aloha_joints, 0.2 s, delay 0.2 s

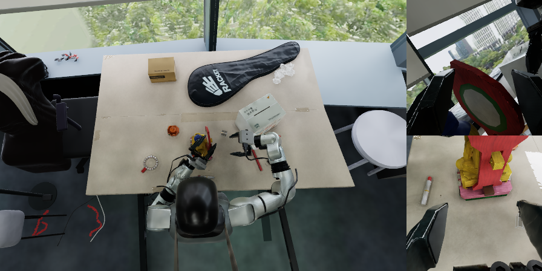R joints -35 -69 11 3 39 15 81, 269 -149 141, 7 84 -54, 100 -8 1, 68. L joints -15 14 -32 -29 19 4 -4, 275 -51 190, 66 -68 33, -46 -71 -54, 53. Camera 3 -15 1039, 33 -2 -94, -6 -100 0
[-0.263, 0.250, -0.551, -0.503, 0.336, 0.065, -0.067, 0.65, -0.605, -1.207, 0.200, 0.054, 0.674, 0.268, 1.407, 0.83]

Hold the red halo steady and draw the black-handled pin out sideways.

[-0.263, 0.250, -0.551, -0.503, 0.336, 0.065, -0.067, 0.66, -0.909, -1.079, 0.456, 0.224, 0.610, 0.250, 1.449, 0.85]
